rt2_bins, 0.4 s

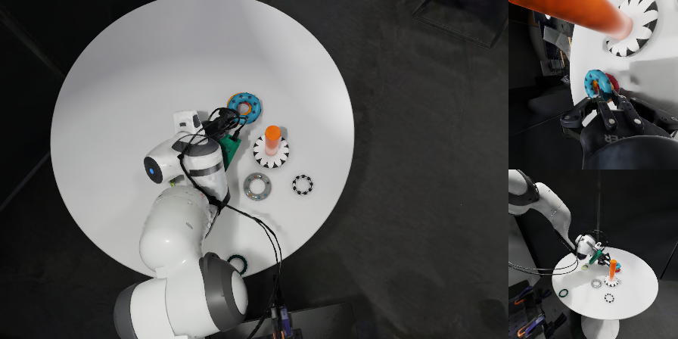R 752 -104 68, 47 -61 -63, -40 50 -77, 28. Camera 323 -88 1294, 21 -4 -98, -20 -98 -1

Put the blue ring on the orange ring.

0 128 128 128 127 128 128 255
